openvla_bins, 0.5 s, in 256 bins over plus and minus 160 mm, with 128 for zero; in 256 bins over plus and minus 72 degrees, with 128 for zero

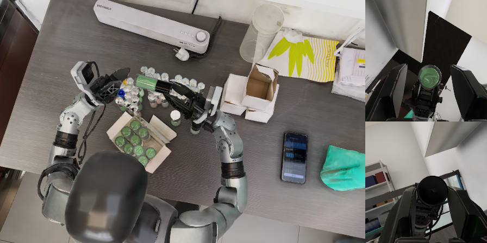R -31 -75 714, -78 -51 -36, 27 -79 55, 30. L -143 -107 721, 73 -35 -59, -23 69 -69, 46. Camera 975, 0 -23 -97

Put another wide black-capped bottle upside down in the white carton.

128 128 128 128 128 128 32 154 138 127 128 128 128 148
